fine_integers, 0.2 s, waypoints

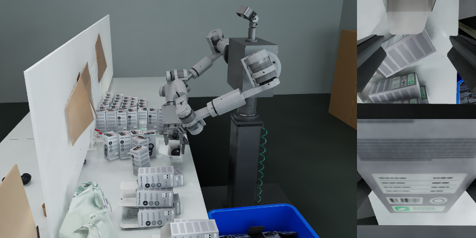R 345 21 88, 3 12 -99, 98 -21 0, 69. L 366 145 203, -6 14 -99, -98 20 9, 63. Camera 502 1778 935, -9 -94 -34, -100 10 0
34452,2101,8837,-23796,-19214,-1537,6904,36635,14465,20331,-19488,24020,2350,6291

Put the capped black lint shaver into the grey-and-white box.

34678,2423,8841,-23445,-18930,-2187,6522,36617,14551,20786,-19490,24019,2351,4797
